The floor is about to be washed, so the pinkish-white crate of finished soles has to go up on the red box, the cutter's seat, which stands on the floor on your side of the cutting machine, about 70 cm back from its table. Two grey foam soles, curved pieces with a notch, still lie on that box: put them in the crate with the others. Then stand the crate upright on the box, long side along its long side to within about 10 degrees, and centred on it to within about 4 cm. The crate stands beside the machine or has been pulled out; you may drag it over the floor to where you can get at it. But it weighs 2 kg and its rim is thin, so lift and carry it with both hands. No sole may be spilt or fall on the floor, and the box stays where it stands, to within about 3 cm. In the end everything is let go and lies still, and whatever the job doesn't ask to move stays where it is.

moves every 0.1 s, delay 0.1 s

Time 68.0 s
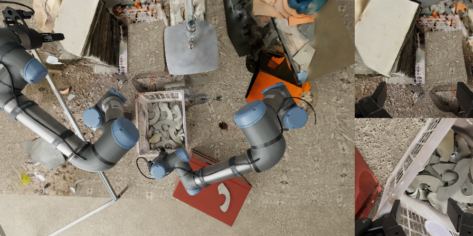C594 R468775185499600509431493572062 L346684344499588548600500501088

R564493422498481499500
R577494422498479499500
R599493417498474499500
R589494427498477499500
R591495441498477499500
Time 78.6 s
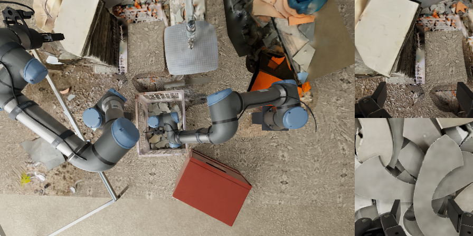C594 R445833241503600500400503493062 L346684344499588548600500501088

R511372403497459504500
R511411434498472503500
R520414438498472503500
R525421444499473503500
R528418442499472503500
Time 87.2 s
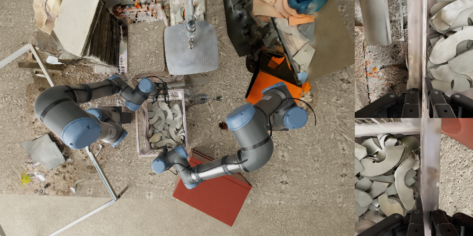C594 R460791189501600500506500400007 L441796293499600500505500400010

R497486498 L500490500
R498491499 L500496500
R498495499
R498495499
R498496499
R498496499
R498496499
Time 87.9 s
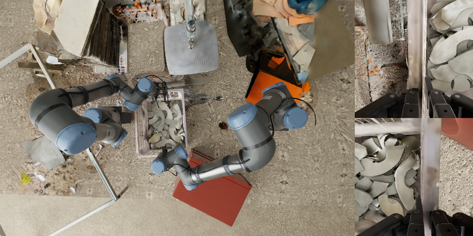C594 R460788189501600500506500400007 L441794293499600500505500400010

R498497499
R499498499
hold
hold
hold
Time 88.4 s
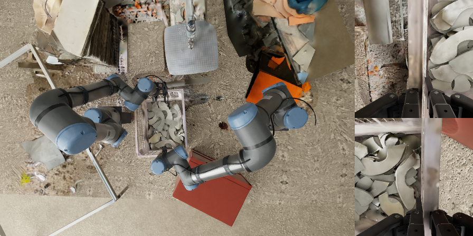C594 R459787189500600500506500400008 L441794293499600500505500400010

hold
R498494498 L500494500
R497488498 L499488499
R496484498 L499484499
R497485498500501500492 L499483500
R496485498 L499484499
R496484498 L498483500500501500490
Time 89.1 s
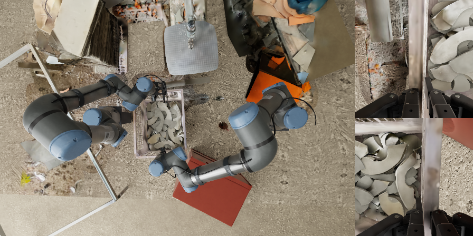C594 R458781188500600500505500400008 L440788293499600499505500400010

R496484498 L498484499
R496484498 L499484500
R497485498500501500492 L499484499
R497485498 L499483499
R497484497 L498483499501501500490
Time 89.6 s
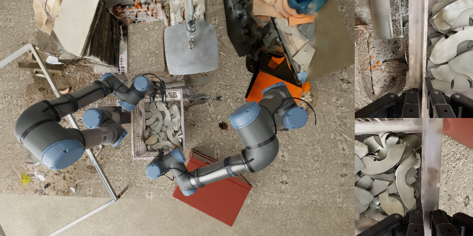C594 R455773187500600500504500400008 L439780292499600499504499400010

R497484497 L499483499
R497484497 L498483499
R497484497 L499483499
R497484497500501500492 L498484498
R497485498 L499484499
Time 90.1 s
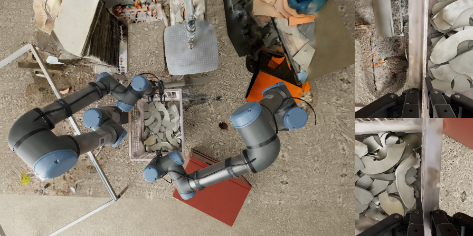C594 R454766186499600500504500400008 L438773291499600500503500400010

R497485497 L498484499
R497484497 L498483499
R498484497 L498483498500501500490
R498484497 L499483498
R498484497 L499484498
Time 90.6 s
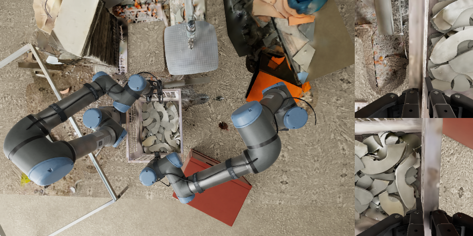C594 R452759185499600500503500400008 L437766290499600499502499400010

R498484497 L498483498
R498485497 L498483498
R497484497 L497484498
R497483497 L497485497
R497483496 L497485497
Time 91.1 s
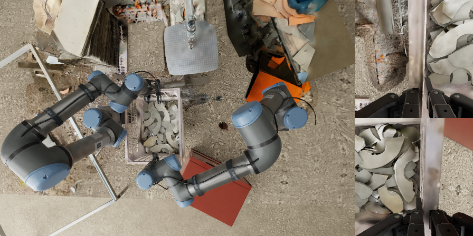C594 R451752184500600500503500400007 L437758289499600500502500400010

R498483496 L497484497
R498484496 L497484497
R499485496 L497483497
R498484496 L497484497
R498485496 L498484497
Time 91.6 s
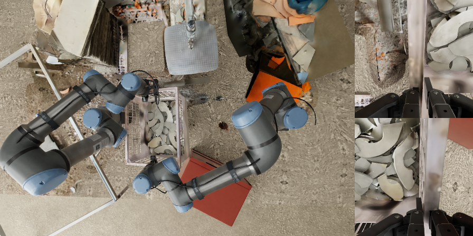C594 R450744183499600500503500400007 L436751288499600500502500400009

R498485496 L497485496
R498485495 L497484496
R500500500 L500500500
R500500500 L500500500
R500502501 L500508501
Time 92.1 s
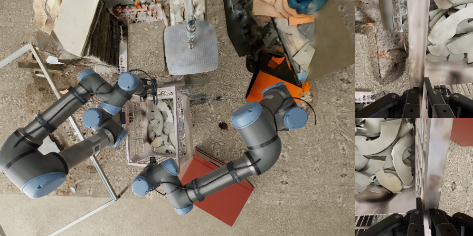C594 R450743183499600500504500400007 L435749288499600499502499400009

R500503500
R500510502 L500504501
R501508501
R501507501
R501503501
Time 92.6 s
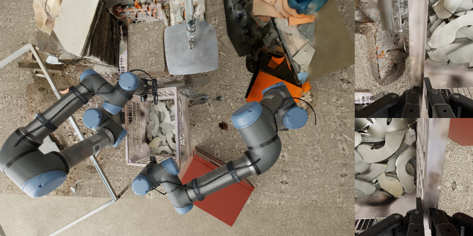C594 R450744183499600500504500400007 L435749288499600500502500400008

R500502501
R500502501
R503503501500500501493 L503501500500500502492
R506505501500500503493 L506503499500500504492
R509505501500500505493 L508503499500500505492
R508501500499500506493 L508503499499500505492
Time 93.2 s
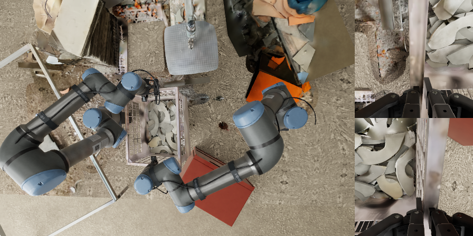C594 R452746183496600500504500400007 L437750288495600500502500400008

R508500501499500505493 L508502499499500505492
R508500500499500505493 L509501499499501505492
R508498500500501505493 L509498498500501505492
R508495500500501505493 L509496499499501505492
R508491500500501505493 L509493499500500505492
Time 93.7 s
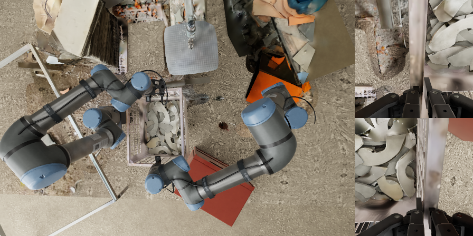C594 R455745183488599499503499400007 L440749288487599500502500400009

R508489500500501505493 L509491499499500505492
R506487500500501504493 L508488499500501504492
R504486500500501503493 L507487499500501503492
R503485500 L506487499
R504485500500500502493 L505487499500500502492
